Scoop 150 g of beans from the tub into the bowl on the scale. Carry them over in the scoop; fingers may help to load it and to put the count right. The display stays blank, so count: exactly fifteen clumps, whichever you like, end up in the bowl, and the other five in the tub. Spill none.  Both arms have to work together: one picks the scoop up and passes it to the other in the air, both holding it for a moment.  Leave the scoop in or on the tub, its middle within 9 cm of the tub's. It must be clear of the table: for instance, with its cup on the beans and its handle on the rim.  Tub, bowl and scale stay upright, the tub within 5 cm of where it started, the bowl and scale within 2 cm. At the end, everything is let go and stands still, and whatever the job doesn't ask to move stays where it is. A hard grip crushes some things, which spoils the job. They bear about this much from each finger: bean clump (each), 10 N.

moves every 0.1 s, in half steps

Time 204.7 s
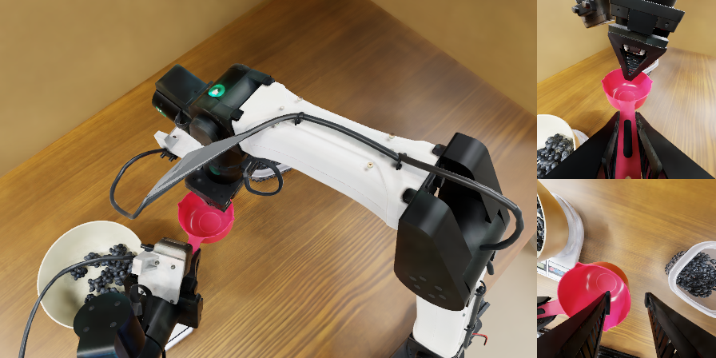C564 R479649319481598498550511586040 L472649298523541588596504473019

hold
hold
R500500500500500500460
R500502500500500500460
R500500500500500500486
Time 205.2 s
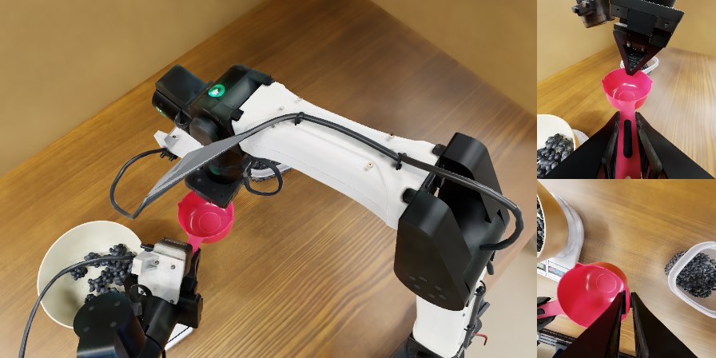C564 R479649319481598498550511586004 L472649298523541588596504473019

hold
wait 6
L500498500501500499534
L500498500501500499534
L500500500500502500524
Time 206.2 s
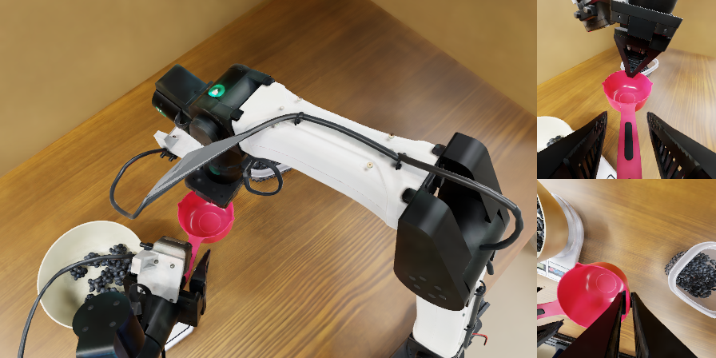C564 R479649319481598498550511586004 L471648298523540589596504473051

L500504497
L501504496
L503506494
L499500486
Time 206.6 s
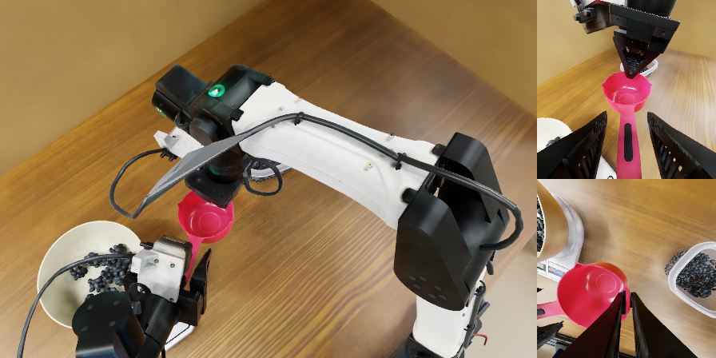C564 R479649319481598498550511586004 L472648298524539589596504473051

L496492478
L489468452
L481456429
R509500511500506500497 L489456406
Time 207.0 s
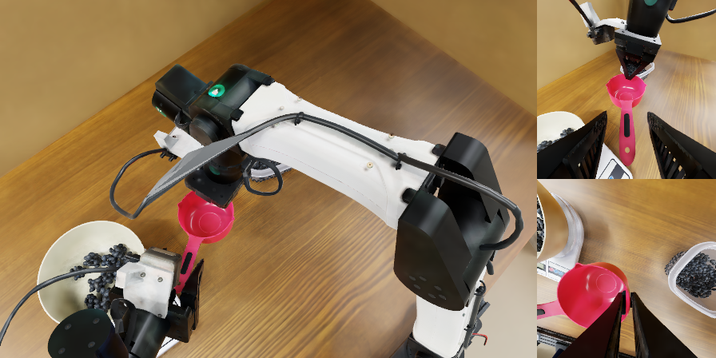C564 R479649319481598498550511586004 L470642293524540589596503472051

R519498523500512500497 L504464395
R543496553499530499497 L522484393
R566492579500546500497 L529494397
R582490600500558500497 L523508421
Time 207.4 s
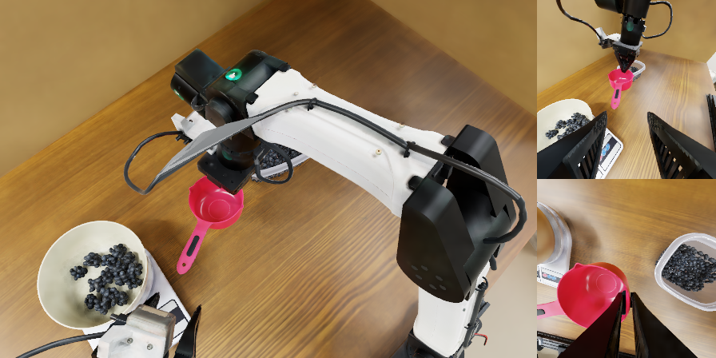C564 R483650325481598499557511581004 L472632276524538589596505472051

R588488605501562499497 L517516445494498497500
R590490606503564497497 L511528470491498498500
R587492609503566497497 L508536483489498498500
R582492612506566500497 L501538490489498498500
